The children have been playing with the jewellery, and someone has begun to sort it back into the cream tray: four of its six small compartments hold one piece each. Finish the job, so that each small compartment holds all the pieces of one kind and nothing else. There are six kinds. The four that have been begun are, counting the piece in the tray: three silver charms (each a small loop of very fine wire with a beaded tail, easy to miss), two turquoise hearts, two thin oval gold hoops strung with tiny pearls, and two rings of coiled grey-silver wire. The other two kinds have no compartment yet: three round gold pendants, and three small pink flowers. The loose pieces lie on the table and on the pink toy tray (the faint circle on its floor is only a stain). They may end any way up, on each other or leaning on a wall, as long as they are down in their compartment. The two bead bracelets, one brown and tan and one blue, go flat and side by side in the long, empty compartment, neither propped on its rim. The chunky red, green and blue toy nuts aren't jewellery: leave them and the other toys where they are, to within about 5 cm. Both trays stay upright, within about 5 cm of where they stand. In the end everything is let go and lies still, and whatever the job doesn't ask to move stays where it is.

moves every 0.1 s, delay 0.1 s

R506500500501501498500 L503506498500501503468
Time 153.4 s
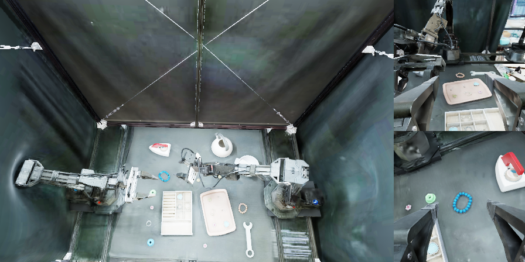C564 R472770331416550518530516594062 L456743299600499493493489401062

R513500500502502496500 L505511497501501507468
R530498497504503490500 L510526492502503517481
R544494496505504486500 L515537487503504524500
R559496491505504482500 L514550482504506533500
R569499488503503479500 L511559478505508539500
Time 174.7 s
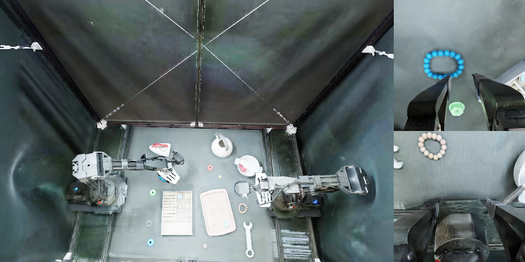C564 R573781300501600502500498600062 L460803324499600500578501437028

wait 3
L500510500
L502518500
L501523500
L500523500
L499518500
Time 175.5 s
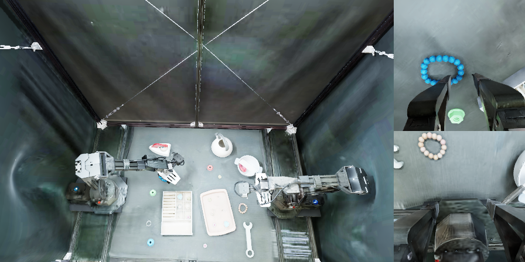C564 R573781300501600502500498600062 L460807324500600500578500437028

L500513500
L500508500
L498506499
L498504500
L498504499
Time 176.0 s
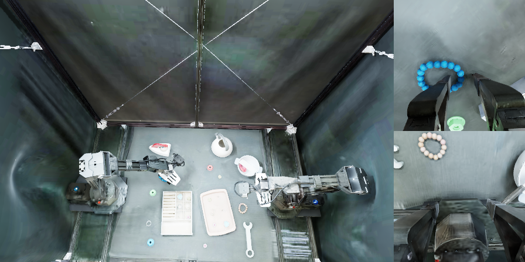C564 R573781300501600502500498600062 L460811324500600500578500437028

L499504500
L498504500
L499503500
hold
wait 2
L500500500500500500472
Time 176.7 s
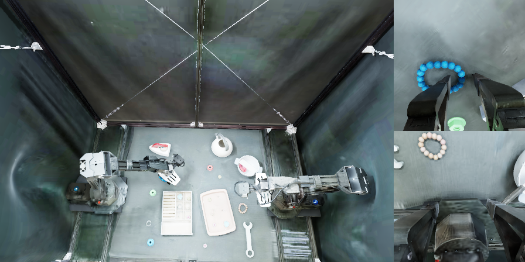C564 R573781300501600502500498600062 L460811324499600500578501437028

L500500500500500500472
L500500500500500500486
L500501499500500500492
L500500499500500500492
L500500499500500500492
L500492499
L500484499
L501467500
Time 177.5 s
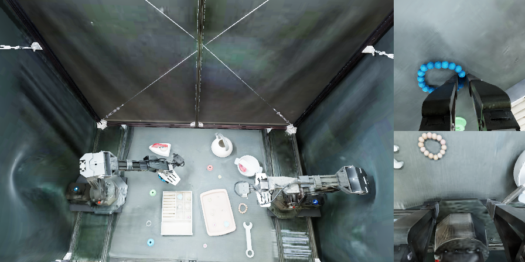C564 R573781300501600502500498600062 L459811324498600500578501437008

L504453500
L508460489501496498492
L510473477500492498492
L514485454500487498492
L518490436500483498492
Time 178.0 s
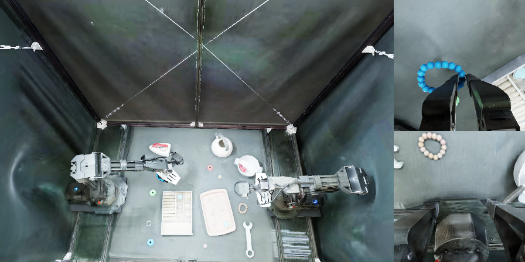C564 R573781300501600502500498600062 L460800320497600500584503445008

L519493425501480498492
L520494422501480498492
L519496422500479498492
L518497422500479499492
L518497424500480499492
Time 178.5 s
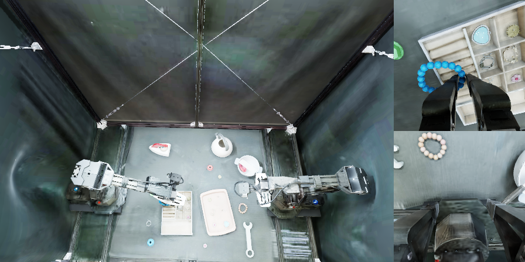C564 R573781300501600502500498600062 L468799289498600500598502478008

L517496426500480499492
L512496443500486499492
L509496459499491499492
L506495479499496499492
L504494490
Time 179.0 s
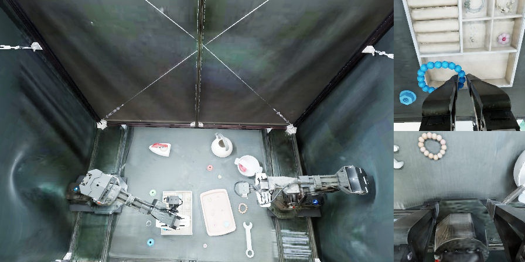C564 R573781300501600502500498600062 L473799265498600501600502504008

L502494495
L501494495
L501495495
L501495495
L501495496
L501496497
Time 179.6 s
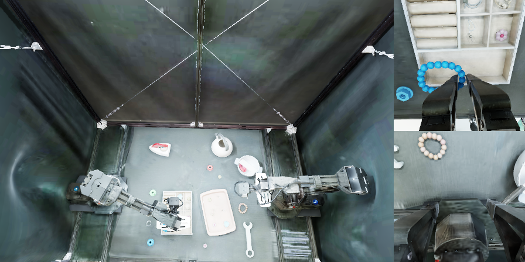C564 R573781300501600502500498600062 L473799263498600500600502505008

L500498499
L501498499
L501498500
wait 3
L500505500
L500511500500502500492
L499519500
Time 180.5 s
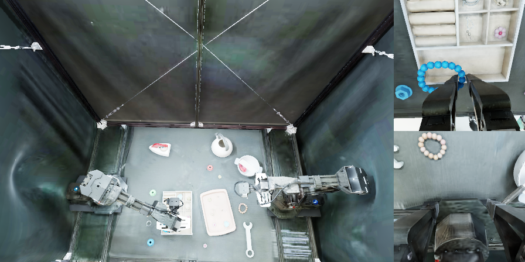C564 R573781300501600502500498600062 L474798263500600500600500504008

L496526501
L495529502
L495528502501502502492
L495523502501502502492
L494518502
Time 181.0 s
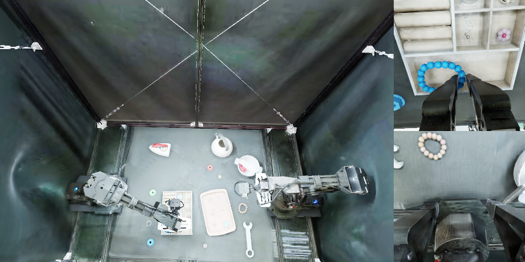C564 R573781300501600502500498600062 L475805262501600499600499503008

L494513502
L494511502501501502492
L495509502
L495508502501501502492
L494508502502501503492
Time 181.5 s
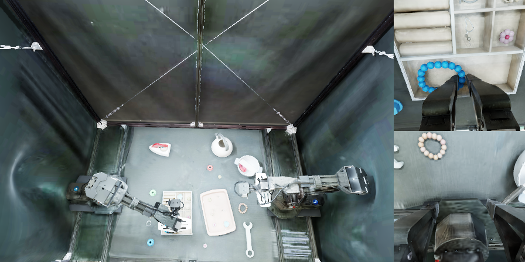C564 R573781300501600502500498600062 L475807262501600499600499503008

L494508502501501503492
L495506502
L497504501
hold
hold
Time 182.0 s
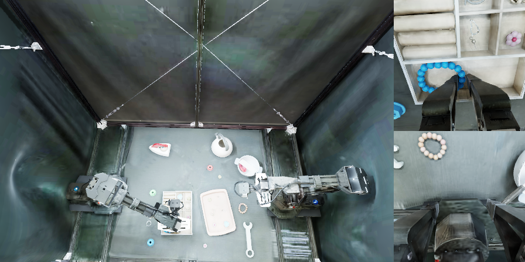C564 R573781300501600502500498600062 L473809263499600500600501502008

L500500500500500500514
L500499500500500500509
L500492501500500500506
L500485500
L501475500
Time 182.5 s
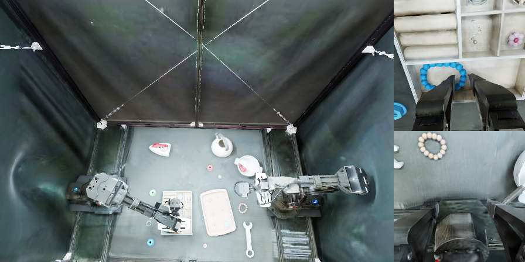C564 R573781300501600502500498600062 L472809263498600500600502502017

L504467498
L501474498499499498500
L497483499
L478490501500496498500
L459493504500492498500
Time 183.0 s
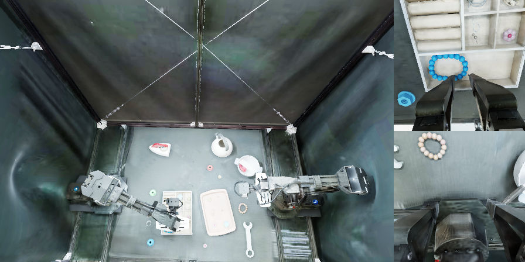C564 R573781300501600502500498600062 L470802263497600501600503503017

L442494505500490498500
L433495506500490499500
L435500507500491499500
L441503507500492499500
L461507505500494499500
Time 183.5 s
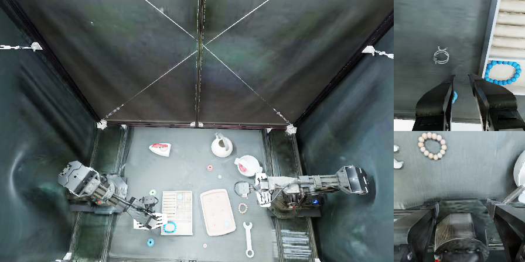C564 R573781300501600502500498600062 L445800266499600500598501517017

L479508503500497500500
L491507502
L497503501
hold
hold
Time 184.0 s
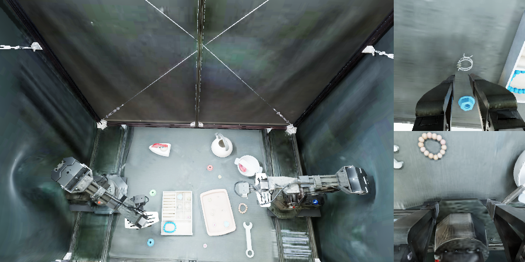C564 R573781300501600502500498600062 L437803267499600500598501521017

hold
L499510501500499500495
L499519501500499500495
L499522501
L499521502
L499516502
L499512501
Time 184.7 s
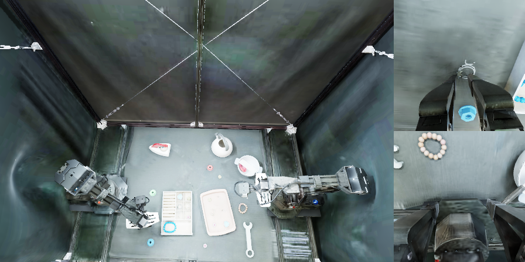C564 R573781300501600502500498600062 L437809267500600500598500521012

L499507501
L500504501
L499502501
L499502501
L499502501
L499501501
L499501501
hold
hold
hold
L500502501
L500502501
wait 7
L501501500500500500488
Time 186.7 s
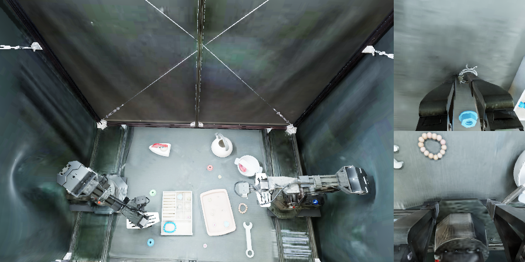C564 R573781300501600502500498600062 L437811267499600500598501521012

L500501500500500500488
L500501500500500500495
L501501500500500500495
L501501500500500500495
L500493501
L500484501
L505471503
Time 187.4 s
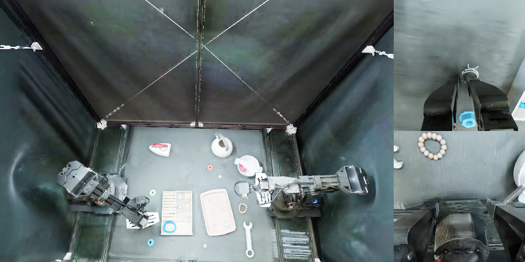C564 R573781300501600502500498600062 L436811268498600501598501521006

L513461504499502499495
L533469513499504498495
L549481522499506498495
L563491530499507499495
L570494534499508499495
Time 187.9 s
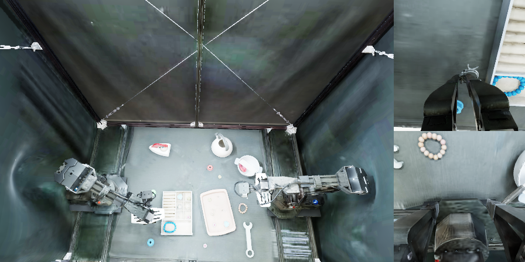C564 R573781300501600502500498600062 L446801273498600501599502514006

L570495535499508499495
L568496533499508498495
L553495525499505498495
L539494518499504498495
L523493508500502498495
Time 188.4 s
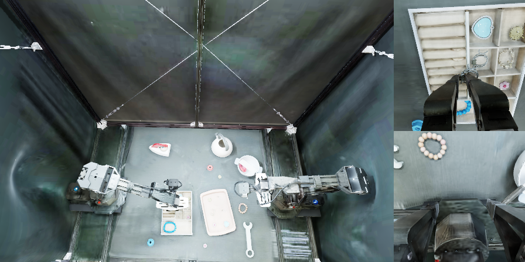C564 R573781300501600502500498600062 L471802286496600501600504503006

L513493502
L508492500500501497495
L507493501499500497495
L507493500499500497495
L506493500
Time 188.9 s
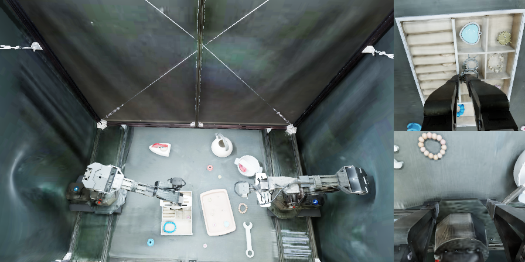C564 R573781300501600502500498600062 L474802288496600501600504501006

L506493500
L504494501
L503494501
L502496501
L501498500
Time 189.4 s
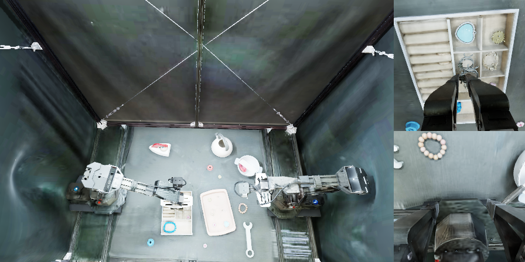C564 R573781300501600502500498600062 L476801288498600500600502501006

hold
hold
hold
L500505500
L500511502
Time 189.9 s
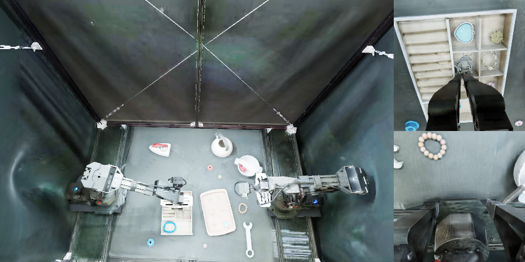C564 R573781300501600502500498600062 L476800288499600500600501501000

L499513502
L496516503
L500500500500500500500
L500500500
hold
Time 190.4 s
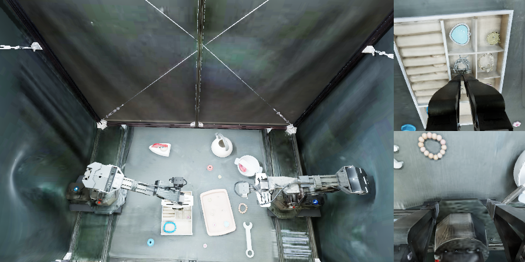C564 R573781300501600502500498600062 L477802288501600499600499501000

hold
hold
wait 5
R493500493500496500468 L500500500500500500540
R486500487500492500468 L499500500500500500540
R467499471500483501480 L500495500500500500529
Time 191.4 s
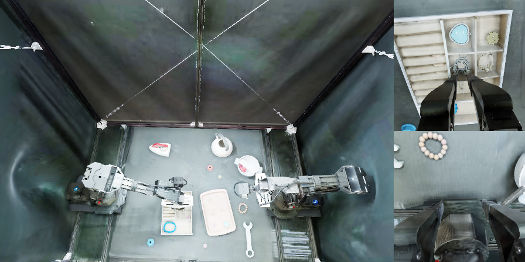C564 R573782299502600502497498600042 L478802288501600499600499501021

R453498459500476501500 L499490500500500500509
R443498449499471501500 L488489505500508500500
R440497446499469502500 L479489509500515500500
R439497445499468502500 L457494518501527501500
R438497445499468502500 L441497524501536501500
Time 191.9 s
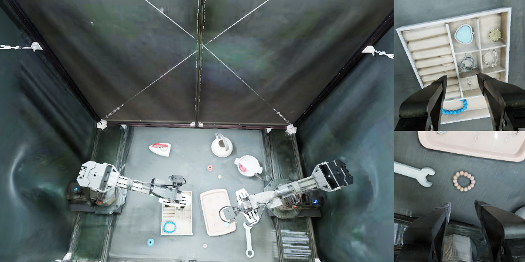C564 R552782280503600502459499591030 L472798290501600499599499486039

R438497445499469502500 L432492528501542501500
R438495444499469502500 L429487530501544501500
R439494444499469502500 L427480530501544502500
R440494444499469502500 L426475529501544502500
R446498449499471502500 L428475528501542502500
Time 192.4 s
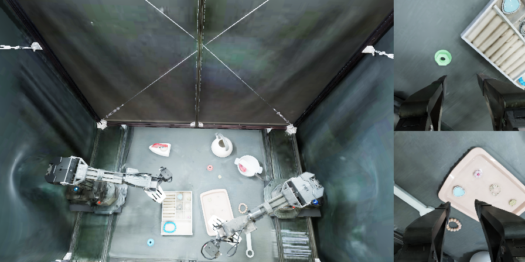C564 R525784256502600503420500560030 L443790302502600500567499426039

R452502454499474502500 L431478527501540503500
R467504469499484502500 L447486520501530503500
R480504481498491502500 L462492514501520503500
R491497490498496503500 L480498506500510503500
R495492495498498503500 L490502502500503503500
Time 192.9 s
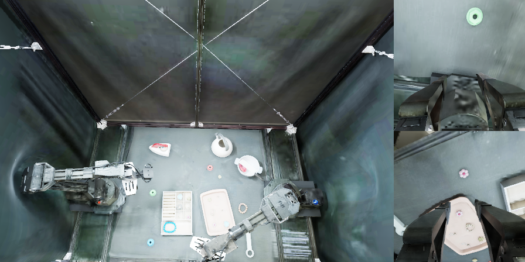C564 R511790242503600504406501535030 L420781311502600501522500402039

R497488496498499503500 L496504500
R497488496498499503500 L497505500
R497488496498499503500 L498504500
R497488496498500503500 L498504500
R498489497 L499504500
R498490498 L500503500
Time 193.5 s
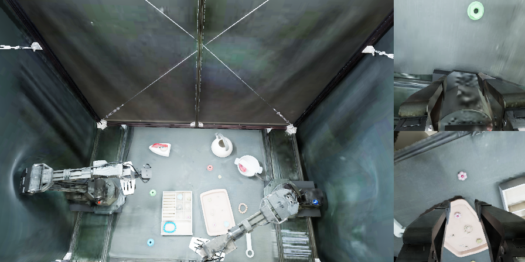C564 R510790241502600503406501534030 L419781312501600501521501402039

R499492498 L500502500
R500494498
R500497499
hold
hold
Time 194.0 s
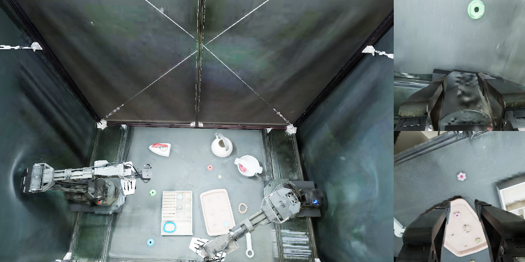C564 R510788240500600502406499534030 L418781312499600501521501402039

hold
R500510501
R500520501
R502535503
R503547505
R504557506502500497500
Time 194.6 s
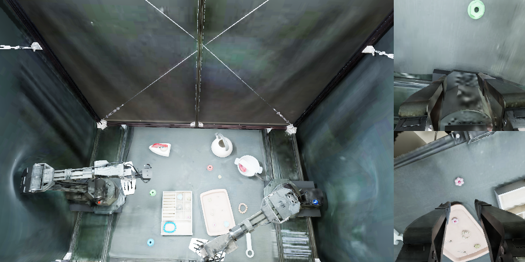C564 R508792240497600500406497534030 L418782312499600501521501402039

R504559507502500496500
R505549507502500496500
R506538508502500497500
R506528508502500497500
R505522508502500497500
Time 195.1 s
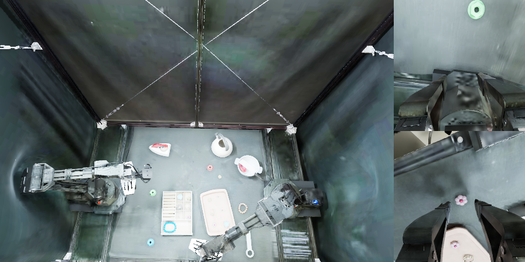C564 R508808239497600500406497534030 L418782312499600501521501402039

R505518508502500496500
R505515508502501497500
R505513508502501497500
R506513507502501497500
R506512508502501497500
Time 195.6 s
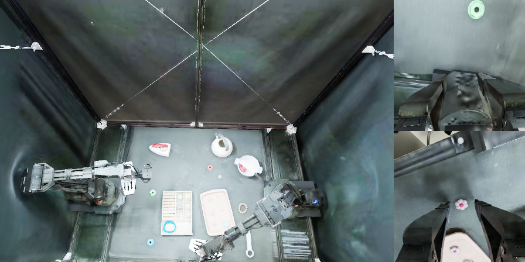C564 R508810239497600500406497533030 L418782312499600501521501402039

R505512508502501497500
R504509506502501497500
R502506504
R502505504
R502505503
R502499503
R502494504
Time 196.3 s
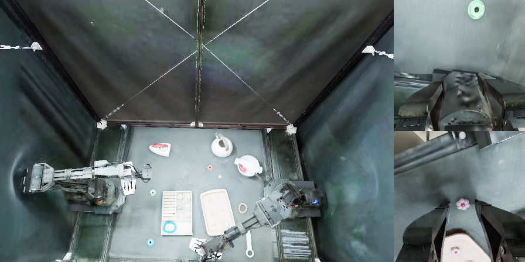C564 R509811240499600501406499534030 L418782312499600501521501402039

R501493504
R499492504
R498493502
R497493501
R498493500
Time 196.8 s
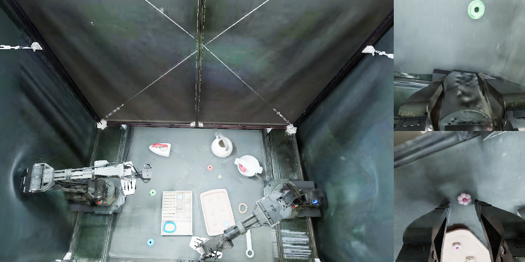C564 R510811242502600502406501534030 L418782312499600501521501402039

R498493500
R498493500
R498493500
R498493499
R499495499
R499498500
hold
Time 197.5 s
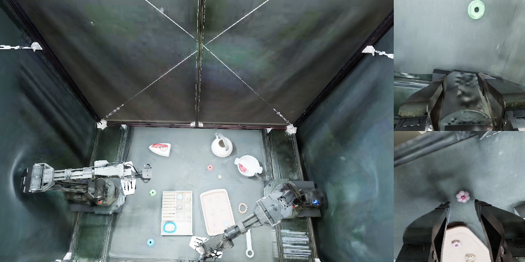C564 R510810242501600502406500534030 L418782312499600501521501402039

hold
R500503498
R499506496
R499507497
R500508497
R500508498
R501508498
R501508499
